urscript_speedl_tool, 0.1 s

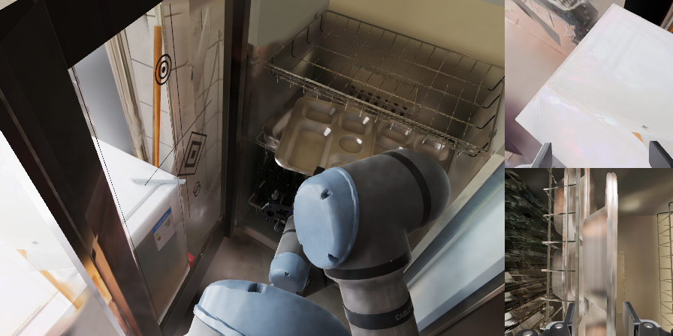R 226 692 593, 33 9 94, 3 -100 8, 46. L -466 407 279, -9 88 47, 99 1 16, 87. Camera 1019, 6 75 66, 100 -8 0

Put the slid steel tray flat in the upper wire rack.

speedl(in_tool([0.000, 0.001, 0.034, 0.00, 0.00, 0.00]), a=5) # right
rq_move(114) # right
speedl(in_tool([0.000, 0.000, 0.000, 0.00, 0.00, 0.00]), a=5) # left
rq_move(1) # left
